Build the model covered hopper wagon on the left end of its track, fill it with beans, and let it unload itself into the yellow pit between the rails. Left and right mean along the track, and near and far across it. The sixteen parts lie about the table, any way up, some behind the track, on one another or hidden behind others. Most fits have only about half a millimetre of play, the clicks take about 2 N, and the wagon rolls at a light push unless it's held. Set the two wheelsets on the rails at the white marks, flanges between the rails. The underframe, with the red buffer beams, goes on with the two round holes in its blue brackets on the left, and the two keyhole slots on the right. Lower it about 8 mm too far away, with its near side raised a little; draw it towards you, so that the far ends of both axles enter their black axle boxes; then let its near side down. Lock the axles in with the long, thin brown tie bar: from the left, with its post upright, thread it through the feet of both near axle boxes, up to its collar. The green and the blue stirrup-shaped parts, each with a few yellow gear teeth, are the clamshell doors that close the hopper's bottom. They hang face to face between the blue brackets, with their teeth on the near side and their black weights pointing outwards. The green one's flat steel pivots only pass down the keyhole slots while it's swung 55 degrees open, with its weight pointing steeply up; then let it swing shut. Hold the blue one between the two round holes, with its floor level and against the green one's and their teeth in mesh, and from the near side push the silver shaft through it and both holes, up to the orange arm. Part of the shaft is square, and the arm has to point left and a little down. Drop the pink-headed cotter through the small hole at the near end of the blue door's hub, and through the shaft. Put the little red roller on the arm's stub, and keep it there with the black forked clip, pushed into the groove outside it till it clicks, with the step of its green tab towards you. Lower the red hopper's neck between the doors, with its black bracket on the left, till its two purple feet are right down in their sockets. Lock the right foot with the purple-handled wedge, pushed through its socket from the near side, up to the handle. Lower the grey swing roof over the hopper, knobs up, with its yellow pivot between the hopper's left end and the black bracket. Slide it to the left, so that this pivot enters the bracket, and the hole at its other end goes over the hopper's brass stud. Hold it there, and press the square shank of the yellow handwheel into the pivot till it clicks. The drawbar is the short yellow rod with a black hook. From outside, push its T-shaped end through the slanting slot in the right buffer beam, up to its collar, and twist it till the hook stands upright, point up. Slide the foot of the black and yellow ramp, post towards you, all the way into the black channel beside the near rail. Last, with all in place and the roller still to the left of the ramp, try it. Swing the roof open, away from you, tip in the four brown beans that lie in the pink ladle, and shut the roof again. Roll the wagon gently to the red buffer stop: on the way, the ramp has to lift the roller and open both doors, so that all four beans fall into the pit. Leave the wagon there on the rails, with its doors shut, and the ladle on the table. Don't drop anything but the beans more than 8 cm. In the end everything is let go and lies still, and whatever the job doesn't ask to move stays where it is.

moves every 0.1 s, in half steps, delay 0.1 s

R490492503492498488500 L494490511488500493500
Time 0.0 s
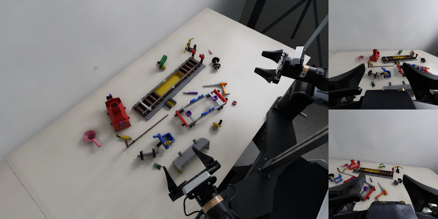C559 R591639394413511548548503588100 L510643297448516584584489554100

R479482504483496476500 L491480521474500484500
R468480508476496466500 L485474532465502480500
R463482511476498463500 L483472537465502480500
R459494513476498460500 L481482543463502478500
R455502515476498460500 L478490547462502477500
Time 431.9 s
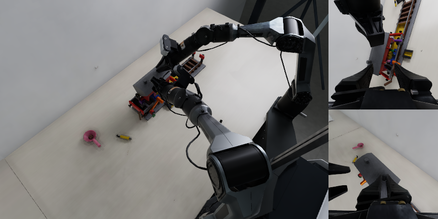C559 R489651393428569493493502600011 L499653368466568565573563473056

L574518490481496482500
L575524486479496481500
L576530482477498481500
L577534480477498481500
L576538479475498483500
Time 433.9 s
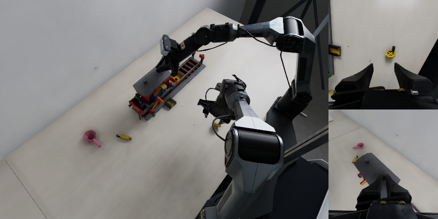C559 R489651393428569493493502600011 L549675348497600509589507454056

L520504491491502495500
L517504491491502495500
L519504492491502495500
L519502492493502497500
L515500494494502498500
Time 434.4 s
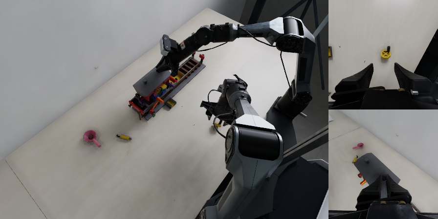C559 R489651393428569493493502600011 L553677347500600504589502454056

L510498497
L506496499
L504496501
L503494500
L503494500
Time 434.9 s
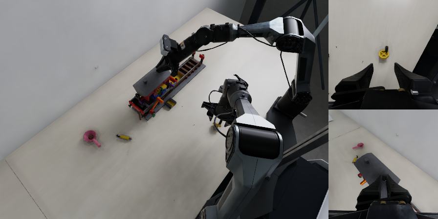C559 R489651393428569493493502600011 L554677346501600503589501454056

L503496500
hold
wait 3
L503516505503500500500
L504530511506502499500
L506544515507502498500
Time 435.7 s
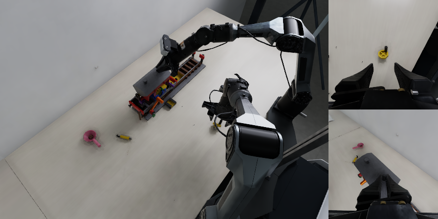C559 R489651392428569493493502600011 L554678346501600502588500453056

L504548514508502496500
L503536510505502497500
L502530507
L502526504
L500526503
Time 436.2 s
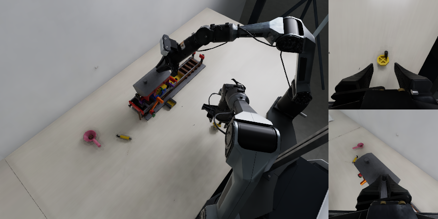C559 R489651392428569493493502600011 L555684348502600505587500451056

L497520500
L497518500
L499520502
L499522502
L500524500
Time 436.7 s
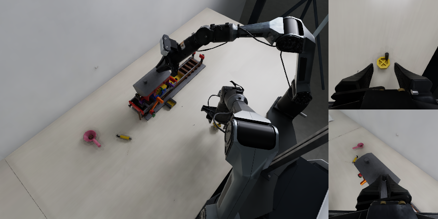C559 R489651392428569493493502600011 L555688349503600505587500451056

L498518499
L498510499
L498506499
L498504499
L498506499
L498506499
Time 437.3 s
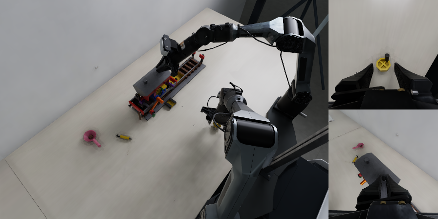C559 R489651392428569493493502600011 L555690349503600505587500452056

hold
hold
hold
hold
hold
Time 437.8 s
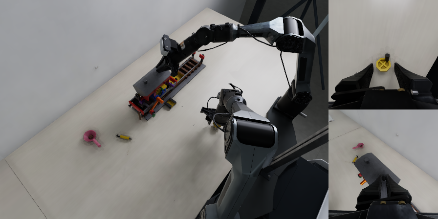C559 R489651392428569493493502600011 L555691348503600505587500452056

L500500500500500500460
L500500500500500500460
L500500500500500500460
L500500500500500500466
L500500500500500500466
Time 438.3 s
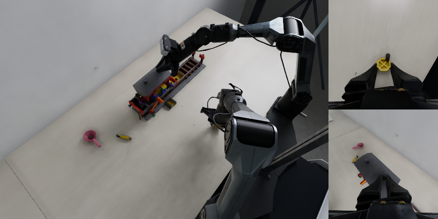C559 R489651392428569493493502600011 L555691348503600505587500452035

L500500500500500500466
L498490499
L497480498499498502490
L495460496
L496440499
L496422502
L496414505
L495436503
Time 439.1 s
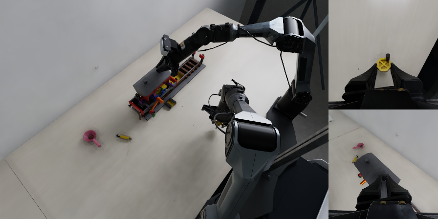C559 R489651392428569493493502600011 L556682348503600504587499451035

L493460502
L493478502
L493484502
L493484505
L493484505
L495484503
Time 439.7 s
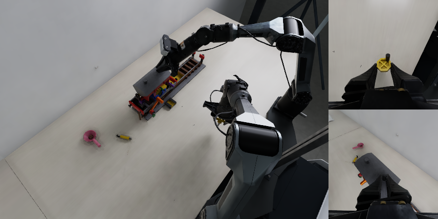C559 R489651392428569493493502600011 L556678348503600504587499452035

L495490503
L496494502
hold
hold
hold
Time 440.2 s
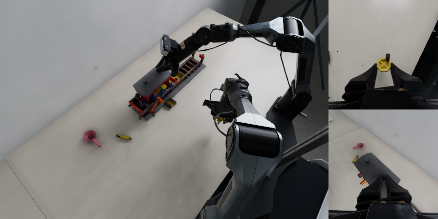C559 R489651392428569493493502600011 L555677348502600505588500452035

hold
L487484487503486493490
L474468474507472485490
L463464470506462479490
L460468473506458477490
L461474482507456475490
L461476484507456475490
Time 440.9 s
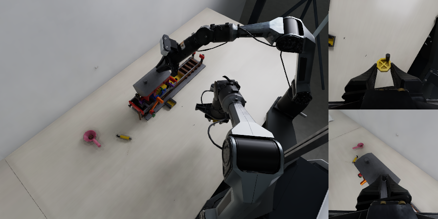C559 R489651392428569493493502600011 L547669343511599510596492473035

L462478487509456476490
L460478489509458476490
L459480490509458476490
L458480495507458475490
L457482496507456475490
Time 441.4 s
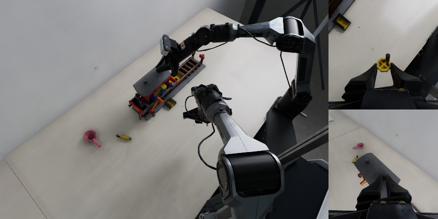C559 R489651392428569493493502600011 L537664341521596520598479502035

L457482496507456475490
L457484496509456476490
L456486501509458476490
L455486502509456476490
L455486505509456476490
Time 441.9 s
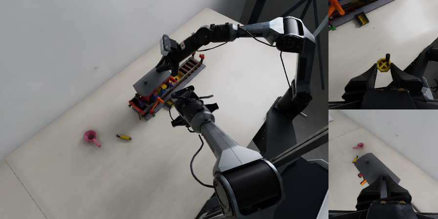C559 R489651392428569493493502600011 L527660340527591532589464529035

L454488507509456476490
L453488508509456476490
L451490510509456476490
L450490511509456476490
L449492513509456476490
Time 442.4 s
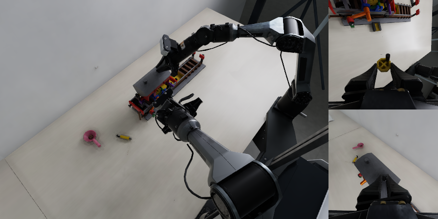C559 R489651392428569493493502600011 L516656341528585545570450551035

L448494514509456476490
L448498514509456476490
L446502516507456475490
L445506518507456475490
L444510519506456474490
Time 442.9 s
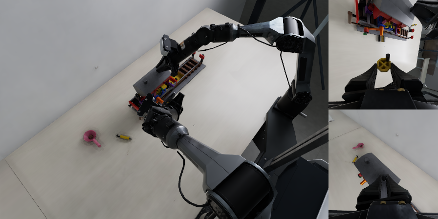C559 R489651392428569493493502600011 L505654343524578557545438565035

L441508522507454475490
L439508525508454473490
L436506528509454476490
L435506530509454476490
L435506530509456476490
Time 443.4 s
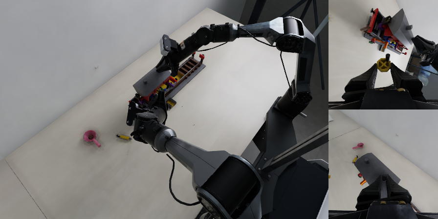C559 R489651392428569493493502600011 L494654347517572567514431571035

L435508530509456476490
L434510532509454476490
L433512533509454476490
L431514535509454476490
L430516536509454476490
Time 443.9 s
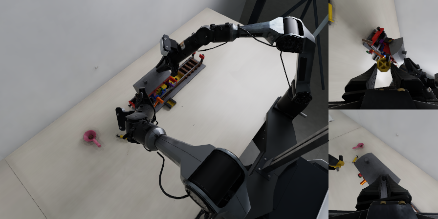C559 R489651392428569493493502600011 L483655352508567574486427567035

L433520542509454476490
L437522544509456476490
L455520533505470484490
L465524531504476485490
L473526530504480488490
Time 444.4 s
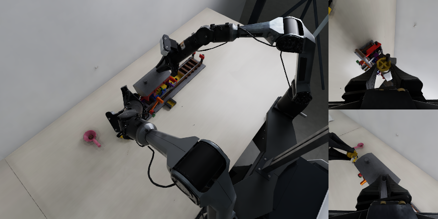C559 R489651392428569493493502600011 L469657358494563577458428555035

L478528531504482488490
L482528529503484490490
L487522520501488493490
L495522516499492494490
L499524514500494497490
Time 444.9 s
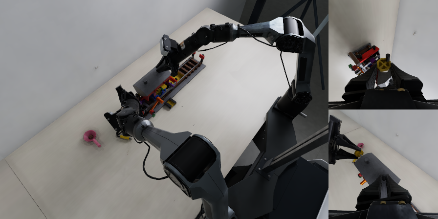C559 R489651392428569493493502600011 L466661362490562578450430550035

L502528514
L503528515
L504530514
L504530511498498499490
L504524508
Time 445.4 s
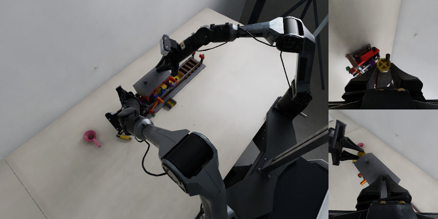C559 R489651392428569493493502600011 L466663364489562578448429548035

L503520505
L505518504
L506518502
L506518502
L506518502
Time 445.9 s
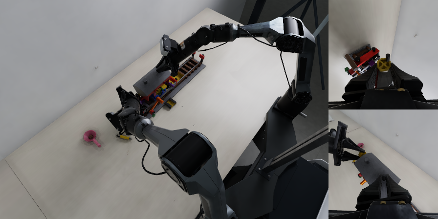C559 R489651392428569493493502600011 L466664365488561578448429548035

L504516501
L503512500
L501508498
hold
hold
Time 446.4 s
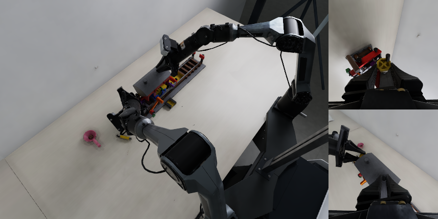C559 R489651392428569493493502600011 L466666365489562578448430549035

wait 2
L505500504
L508500506503498500490
L506500505
L503498502
hold
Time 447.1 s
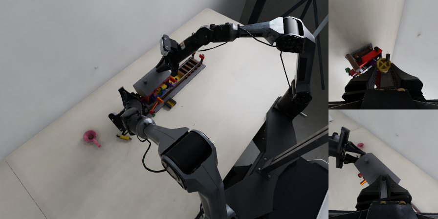C559 R489651392428569493493502600011 L467666366488561578447430548035

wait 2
L503498502
L505498507
L508498509
L510498510
L511498512
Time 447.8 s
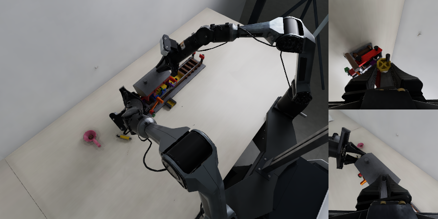C559 R489651392428569493493502600011 L468666366488562578447430547035

L511496512
L514496514
L517498517
L521498519
L522498520
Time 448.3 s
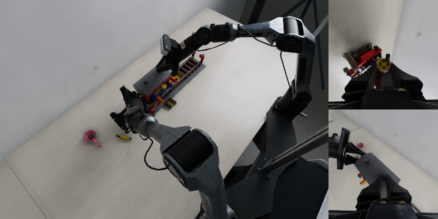C559 R490651393428569494494503600011 L468666367486562578447429547035

L521498519
R498500496 L522498517
R498500496 L500500500500500500490
R499500494
R498500496
R498500496
L503500500
L501498498500504500490
L502498497500506497490
L504496498500508497490
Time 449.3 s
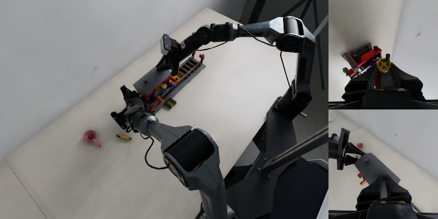C559 R490651393428569494494503600011 L468666367486562577447429547035

L507496503501508498490
L509494507
L510494510
R502500507 L508496512
R503500505 L510496513
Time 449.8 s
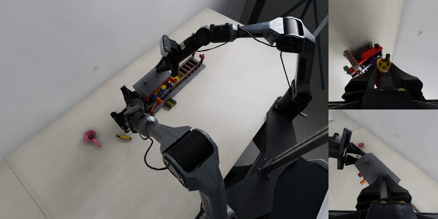C559 R489651392428569493492502600011 L469666367488562577447430548035

R503500505 L512494514
R502502504 L513494518
R502500504 L515494520
L518494519
L519496521
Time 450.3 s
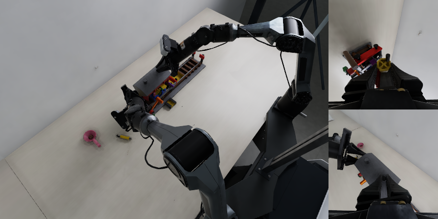C559 R489651393428569494493502600012 L469666368486562577448429548035

L519494518
L519494518
L519496518
L517496517
L517494517
L517494517
L517496517
L517496517
L521494519
L523494519
L527494521
L528492522
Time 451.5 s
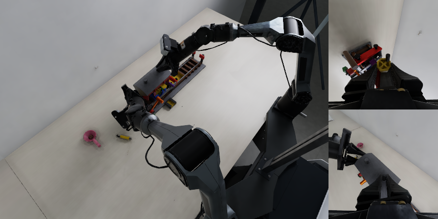C559 R490651393428569494493502600011 L469666368486562577448429548035

L531490522
L534490525502506497490
L532492523501506498490
R498502496 L532492523501508498490
R498502496 L532492521501508498490
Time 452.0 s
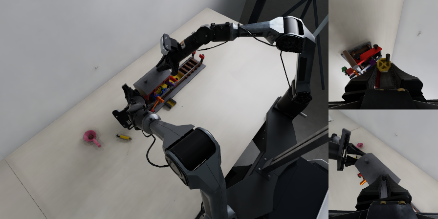C559 R490651394428569494494502600011 L469666369484563576447429547035

R499502494 L532492521502510497490
R499502494 L532492521502510497490
R498502496 L532492521504510498490
R499502494 L532492521504510498490
R498502496 L532492521503510500490
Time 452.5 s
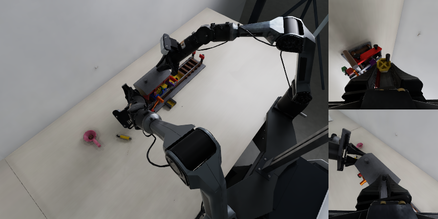C559 R490651394428569494494502600011 L469666369484563576447429547035

R498502496 L532492521502510497490
R498500496 L532492521502510497490
R498502496 L537492522504512495490
R498502496 L540490524504514495490
R498500496 L544490525504514495490
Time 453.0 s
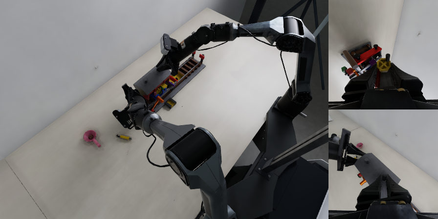C559 R490651393428570494494503600011 L469666369484563576447430547035

R498500496 L547490525505516494490
R498502496 L548490526505518494490
R498502496 L551490526505518494490
R498500496 L551490526505518494490
R498500496 L550490527505518494490
R498500496 L548490526505518494490
R498500496 L551490526505516494490
R498500496 L551490526505516494490
R498500496 L548490526505518494490
R498500496 L548490526505518494490
R498500496 L550490527505516494490
R497500490500498500490 L553490527506518492490
R497498485497498500490 L554488525505518491490
R495498481 L556488527505520491490
R495498478 L557488528506520489490
R494498475497496500490 L560488527507522491490
R494496472497494500490 L562488529507522491490
R494496469497494500490 L564488528507524491490
R492496465496494502490 L566486530506524489490
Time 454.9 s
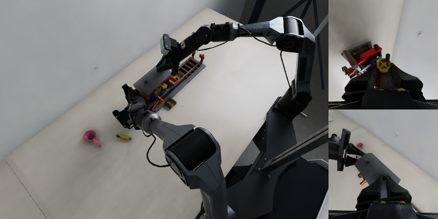C559 R490651393428570494494503600011 L469666369484563576447430547035

R492496463496494502490 L569486529507524488490
R491496460496494502490 L570486531507524488490
R491496457496492502490 L570486531507524488490
R489494453494492501490 L570486531506524489490
R491494454496492502490 L570486531506524489490
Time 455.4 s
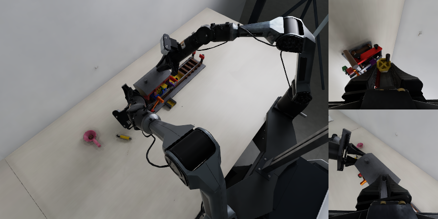C559 R490651393428569494494503600011 L469666369485563576446430547035

R491494454496492502490 L570486531507524491490
R491496454496492502490 L570486531507524491490
R491496454494492501490 L570486531507524491490
R491494454496492502490 L570486531506524489490
R491494454496492502490 L570486531507524488490
